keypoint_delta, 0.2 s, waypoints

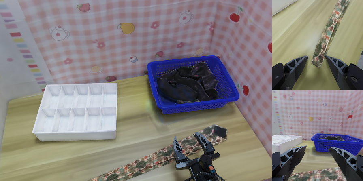R 175 684 341, -26 0 96, 96 0 26, 70. L -319 788 150, 29 91 30, 73 0 -68, 51. Camera 800, 0 78 63, 100 0 0

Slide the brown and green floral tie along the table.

R500500500504500501495500499 L491501526502502494496502500
